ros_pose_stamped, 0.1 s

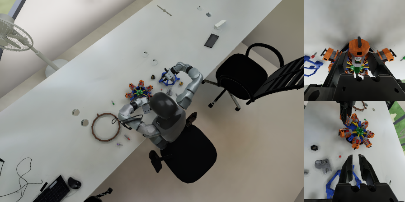R 257 -212 148, 24 74 -63, 93 2 38, 13. L 237 8 66, 22 -9 -97, 39 92 1, 44. Camera -76 196 1235, 23 -20 -95, -68 -74 -1
right_pose: {position: {x: 0.2570, y: -0.2118, z: 0.1478}, orientation: {x: -0.574, y: -0.697, z: -0.399, w: 0.158}}
right_gripper: {position: 0.0132}
left_pose: {position: {x: 0.2371, y: 0.0075, z: 0.0664}, orientation: {x: 0.201, y: 0.972, z: -0.020, w: 0.120}}
left_gripper: {position: 0.0436}

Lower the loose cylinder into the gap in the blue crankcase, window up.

right_pose: {position: {x: 0.2570, y: -0.2119, z: 0.1478}, orientation: {x: -0.575, y: -0.697, z: -0.399, w: 0.158}}
right_gripper: {position: 0.0137}
left_pose: {position: {x: 0.2384, y: 0.0082, z: 0.0595}, orientation: {x: 0.198, y: 0.972, z: -0.020, w: 0.121}}
left_gripper: {position: 0.0000}
